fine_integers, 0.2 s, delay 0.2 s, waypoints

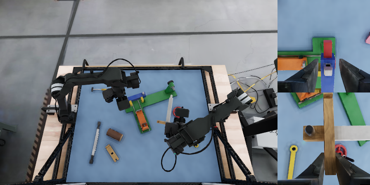R -95 -162 190, 43 20 -88, 90 -16 40, 12. L 65 117 166, 0 0 -100, 94 33 0, 26. Camera -301 10 1031, 42 1 -91, 0 -100 -1
-9523,-16250,19027,21806,19456,7035,1200,6541,11733,16635,-18204,-25580,-6,2622

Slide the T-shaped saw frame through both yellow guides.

-8300,-16377,18665,19662,20466,8103,0,6562,11641,16586,-18173,-25718,135,2679
